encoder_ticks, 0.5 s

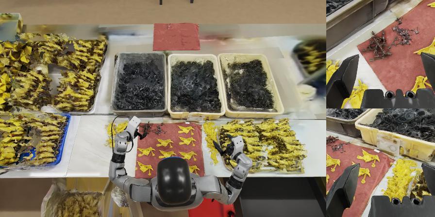R joints 9 -27 -51 -29 18 53 67, 242 -272 191, 87 40 -30, 39 -92 -8, 84. L joints -34 48 -6 -7 -21 66 -46, 355 154 133, 57 -50 -65, -64 -77 3, 84. Camera -102 47 1148, 50 -3 -87, -7 -100 -1
2149,1746,1463,1717,2257,2646,2816,84,1665,2596,1978,1970,1804,2794,1530,84

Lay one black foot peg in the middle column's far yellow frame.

2149,1746,1463,1717,2257,2646,2816,84,1533,2540,1663,2070,1567,2722,1791,84
